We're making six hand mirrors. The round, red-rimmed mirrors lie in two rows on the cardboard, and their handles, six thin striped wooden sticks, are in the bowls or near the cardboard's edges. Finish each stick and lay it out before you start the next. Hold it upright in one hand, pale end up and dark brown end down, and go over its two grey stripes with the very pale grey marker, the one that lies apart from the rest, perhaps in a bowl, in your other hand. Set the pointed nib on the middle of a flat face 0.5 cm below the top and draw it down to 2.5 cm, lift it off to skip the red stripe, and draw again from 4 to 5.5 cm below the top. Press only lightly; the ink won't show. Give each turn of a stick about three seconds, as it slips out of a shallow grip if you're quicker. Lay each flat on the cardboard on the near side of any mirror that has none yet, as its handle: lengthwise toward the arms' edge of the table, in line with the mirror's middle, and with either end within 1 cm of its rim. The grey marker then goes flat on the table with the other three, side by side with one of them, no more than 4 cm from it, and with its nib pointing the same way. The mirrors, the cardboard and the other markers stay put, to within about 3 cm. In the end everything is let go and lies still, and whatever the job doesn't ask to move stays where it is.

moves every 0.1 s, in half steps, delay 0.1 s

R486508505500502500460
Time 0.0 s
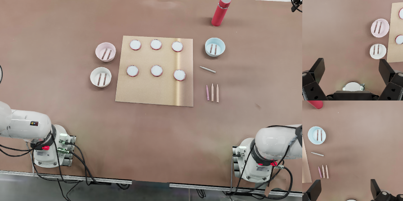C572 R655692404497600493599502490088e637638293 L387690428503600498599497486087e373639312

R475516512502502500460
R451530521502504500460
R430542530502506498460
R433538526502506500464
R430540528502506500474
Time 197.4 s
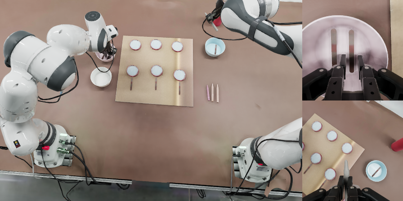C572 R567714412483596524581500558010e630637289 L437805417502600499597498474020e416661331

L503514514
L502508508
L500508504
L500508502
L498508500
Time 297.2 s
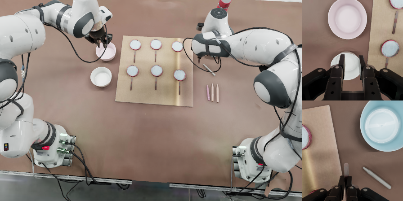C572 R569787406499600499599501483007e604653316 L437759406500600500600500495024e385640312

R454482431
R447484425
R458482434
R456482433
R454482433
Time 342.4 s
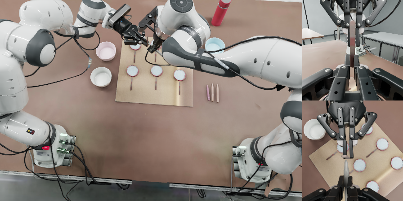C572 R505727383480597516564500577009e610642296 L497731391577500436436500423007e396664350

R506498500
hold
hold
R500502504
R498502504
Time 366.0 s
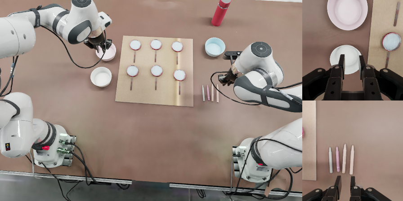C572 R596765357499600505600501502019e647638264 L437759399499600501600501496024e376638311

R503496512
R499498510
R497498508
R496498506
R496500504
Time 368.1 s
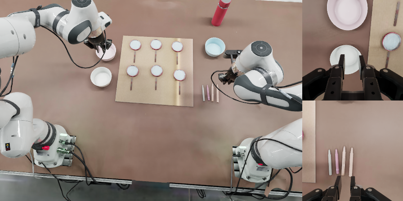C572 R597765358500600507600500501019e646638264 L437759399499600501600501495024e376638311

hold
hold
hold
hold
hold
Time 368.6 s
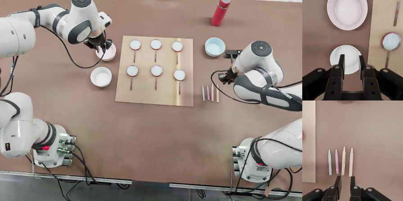C572 R597765358500600507600500501019e646638264 L437759399499600501600501495024e376638311

done
